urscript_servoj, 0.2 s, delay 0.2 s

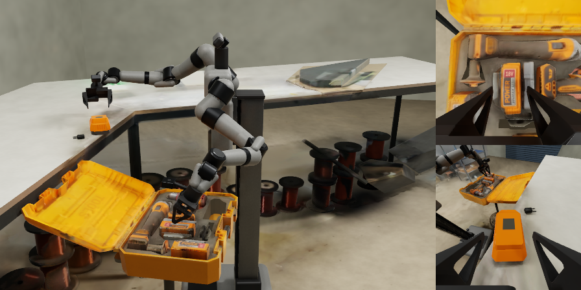R joints -48 28 -21 -66 18 2 -98, 598 -94 1141, -20 85 -49, 97 23 1, 89. L joints 51 41 81 -110 5 33 -86, 195 600 939, 52 -12 -85, -19 -98 2, 64. Torso joints 707. Base. Camera 82 2058 1728, -2 -94 -34, -100 2 0
servoj([-0.8451, 0.4823, -0.3682, -1.1556, 0.3162, 0.0361, -1.7071]) # right
rq_move(3) # right
servoj([0.8821, 0.7094, 1.4176, -1.9132, 0.0943, 0.5834, -1.5018]) # left
rq_move(75) # left
set_torso([0.707])
set_base([0.000, 0.000, 0.0000])

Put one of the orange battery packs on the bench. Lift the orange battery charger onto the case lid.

servoj([-0.8527, 0.4644, -0.3671, -1.1325, 0.3017, 0.0222, -1.7167]) # right
servoj([0.8765, 0.6996, 1.4116, -1.9231, 0.0874, 0.5814, -1.5018]) # left
set_base([0.000, 0.000, -0.0003])
